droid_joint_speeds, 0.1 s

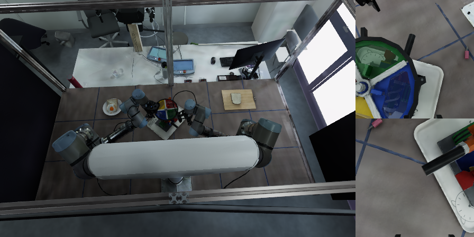R joints 37 -50 111 -113 114 -47, 430 -130 236, 1 1 -100, 95 32 1, 62. L joints -50 -129 -111 -78 -135 57, 471 144 321, -6 -26 -96, -90 43 -6, 35. Camera -192 -6 1651, 42 -3 -91, -7 -100 0

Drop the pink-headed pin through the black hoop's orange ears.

[-0.07, -0.13, 0.10, 0.05, -0.04, -0.24, 0.29, 0.05, 0.12, -0.01, -0.23, -0.11, -0.07, 0.60]
